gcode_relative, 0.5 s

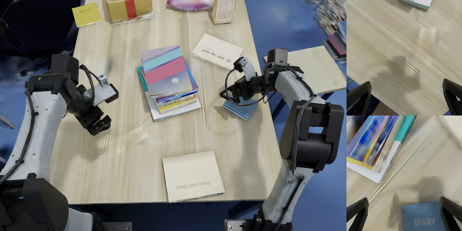R 471 -205 89, 35 64 -69, 67 -68 -29, 97. L 329 239 176, 25 -16 -96, -77 -63 -10, 97. Camera -35 9 842, 47 0 -88, -2 -100 -1

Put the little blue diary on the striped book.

T1 G91 G1 X-12.3 Y-19.7 Z-12.9 A-5.4 B-3.4 C3.6 S97.8
T2 G91 G1 X0.0 Y0.0 Z0.0 A0.0 B0.0 C0.0 S98.0
